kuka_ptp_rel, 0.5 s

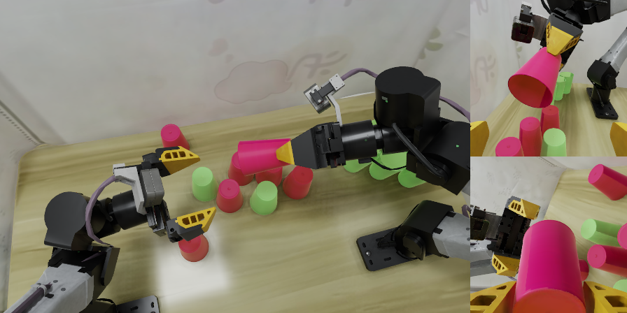R joints 30 50 34 -13 -44 44, 180 -74 221, 21 92 -34, 35 -39 -85, 45. L joints -25 64 9 61 61 -9, 165 74 209, 8 -100 6, -100 -7 4, 87. Camera -5 61 713, 37 -10 -92, -25 -97 0

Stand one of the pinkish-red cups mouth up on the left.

R: PTP_REL {A1 0.77, A2 13.41, A3 -4.30, A4 32.56, A5 -11.20, A6 -0.31}
R: GRIP(35.0)
L: PTP_REL {A1 0.19, A2 -0.21, A3 0.41, A4 -0.81, A5 0.20, A6 0.28}
L: GRIP(87.7)
